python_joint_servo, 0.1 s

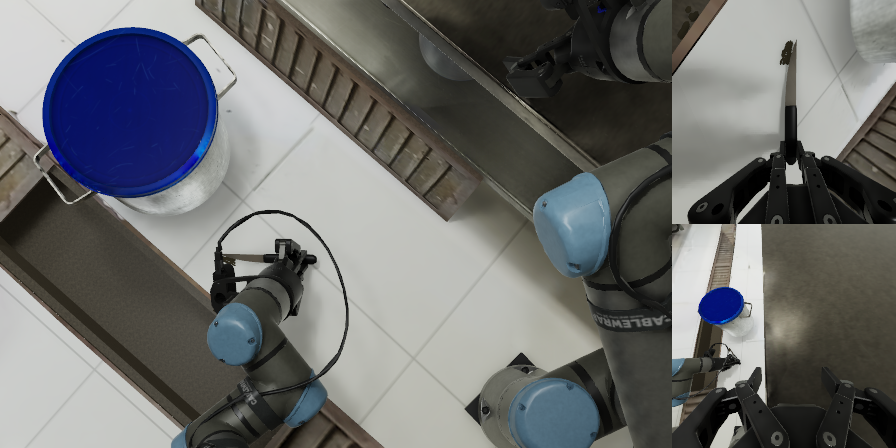R joints -109 -74 -78 -92 98 -18, 377 -433 568, 48 -2 -88, -1 -100 2, 87. L joints -96 -107 -134 -18 62 -55, 438 -101 29, 16 -48 -86, 69 -57 45, 18. Camera 282 -38 1436, 11 -11 -99, -69 -73 0
right.servo_j([-1.910, -1.286, -1.370, -1.606, 1.719, -0.310])
right.gripper.move(0.087)
left.servo_j([-1.669, -1.861, -2.332, -0.317, 1.080, -0.954])
left.gripper.move(0.018)

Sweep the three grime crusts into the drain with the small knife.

left.servo_j([-1.632, -1.831, -2.356, -0.363, 1.063, -0.871])
left.gripper.move(0.000)
